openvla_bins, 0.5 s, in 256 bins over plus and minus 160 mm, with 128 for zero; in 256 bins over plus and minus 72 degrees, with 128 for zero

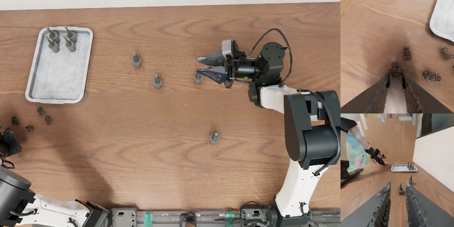R 86 -134 793, -100 -6 5, 8 -95 32, 31. L -524 74 919, -21 -33 92, 93 -34 9, 18. Camera 895, -3 -33 -94

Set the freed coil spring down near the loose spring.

128 128 128 128 128 128 82 129 128 128 128 128 128 83
